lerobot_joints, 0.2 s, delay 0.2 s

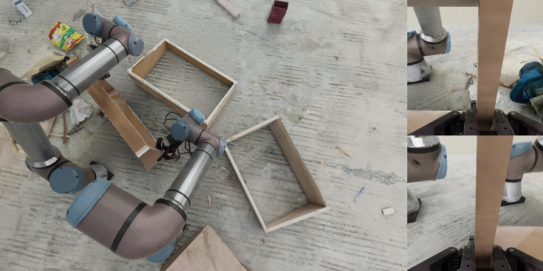R joints 94 -69 109 -73 -72 12, 284 -3 101, -81 25 -53, 30 95 0, 19. L joints 92 -57 76 -51 -73 12, 433 471 192, -81 25 -52, 30 96 0, 19. Camera 345 -234 1038, 16 10 -98, 54 -84 0
{"right_j1.pos": 93.7, "right_j2.pos": -68.6, "right_j3.pos": 108.7, "right_j4.pos": -73.5, "right_j5.pos": -71.6, "right_j6.pos": 12.0, "right_grip.pos": 22, "left_j1.pos": 92.5, "left_j2.pos": -57.2, "left_j3.pos": 75.9, "left_j4.pos": -51.5, "left_j5.pos": -73.0, "left_j6.pos": 11.7, "left_grip.pos": 22}

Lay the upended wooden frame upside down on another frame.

{"right_j1.pos": 93.6, "right_j2.pos": -75.9, "right_j3.pos": 96.2, "right_j4.pos": -60.4, "right_j5.pos": -74.6, "right_j6.pos": 13.2, "right_grip.pos": 0, "left_j1.pos": 92.9, "left_j2.pos": -60.9, "left_j3.pos": 61.9, "left_j4.pos": -40.7, "left_j5.pos": -75.0, "left_j6.pos": 12.9, "left_grip.pos": 0}
